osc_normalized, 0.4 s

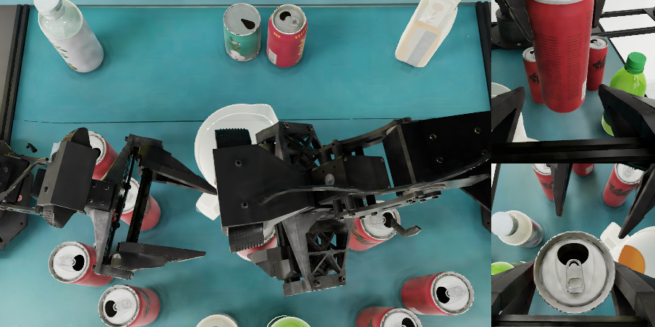R -85 5 308, -9 56 -82, 99 16 0, 55. L -74 60 272, -17 -96 -21, -99 17 1, 65. Camera -165 6 807, 28 1 -96, 0 -100 -1

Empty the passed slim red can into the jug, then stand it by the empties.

[-0.001, -0.002, -0.001, 0.000, 0.000, 0.000, -0.35, 0.000, 0.000, 0.000, 0.000, 0.000, 0.000, -1.00]
